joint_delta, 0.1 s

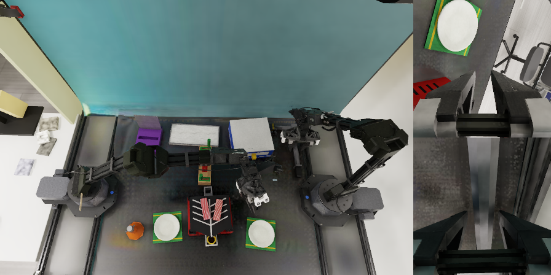R joints -72 7 42 6 54 16, 225 -377 18, -25 1 -97, -2 -100 0, 36. L joints 7 52 -49 -49 76 -11, -68 -162 144, -70 -30 -65, -58 -31 76, 18. Camera -232 8 1034, 44 1 -90, 4 -100 1

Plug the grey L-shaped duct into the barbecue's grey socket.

R501502501500501496464 L456410530558562357508
